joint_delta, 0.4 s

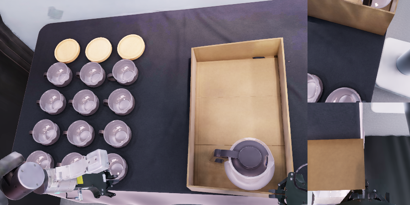R joints 47 70 -83 -119 -147 -16 -32, 247 -72 83, -1 71 -71, -100 -1 0, 3. L joints -65 94 107 -109 -34 5 -34, 245 337 44, 19 -46 -87, -93 -38 0, 5. Camera 160 -1 875, 34 28 -90, 13 -96 -25

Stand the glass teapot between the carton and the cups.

R500500500500500500500497 L501500501502500498501515
